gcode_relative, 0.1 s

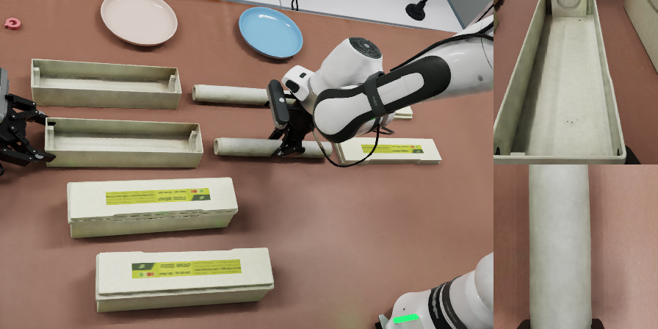R 450 -285 31, -1 15 -99, 100 0 -1, 42. L 448 218 31, 0 -87 -50, -100 0 0, 81. Camera -113 183 892, 48 -36 -80, -17 -93 32

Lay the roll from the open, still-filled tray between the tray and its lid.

T1 G91 G1 X0.2 Y-0.1 Z-0.6 A0.0 B0.0 C0.0 S2.3
T2 G91 G1 X0.0 Y0.0 Z0.0 A0.0 B0.0 C0.0 S40.1
